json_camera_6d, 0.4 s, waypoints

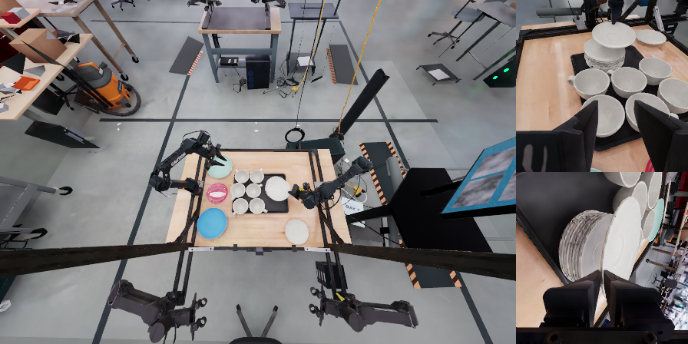R 209 137 948, -72 -7 69, -58 -50 -65, 3. L -217 -60 920, 84 44 31, -30 86 -41, 32. Camera 1055, 0 -41 -91
{"right": {"position": [0.209, 0.137, 0.948], "rotation": [-0.390, 0.863, -0.320, -0.576, -0.500, -0.647], "gripper": 0.003}, "left": {"position": [-0.217, -0.060, 0.920], "rotation": [0.451, -0.245, -0.858, -0.303, 0.863, -0.405], "gripper": 0.032}}

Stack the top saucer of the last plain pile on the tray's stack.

{"right": {"position": [0.208, 0.121, 0.956], "rotation": [-0.512, 0.789, -0.339, -0.466, -0.586, -0.663], "gripper": 0.000}, "left": {"position": [-0.217, -0.060, 0.920], "rotation": [0.451, -0.246, -0.858, -0.303, 0.862, -0.406], "gripper": 0.032}}
